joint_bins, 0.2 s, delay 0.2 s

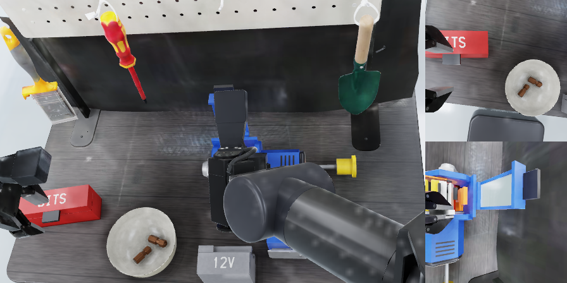R joints -52 -22 89 -69 -98 11 -47, 556 -64 103, 62 3 -78, 5 -100 0, 7. L joints -32 50 -55 -93 -10 39 -64, 437 291 117, 3 -18 -98, -98 -18 0, 50. Camera 154 -200 856, 49 23 -84, 12 -97 -19

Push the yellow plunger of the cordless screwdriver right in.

128 128 128 128 128 127 128 66 128 128 128 128 128 128 128 120
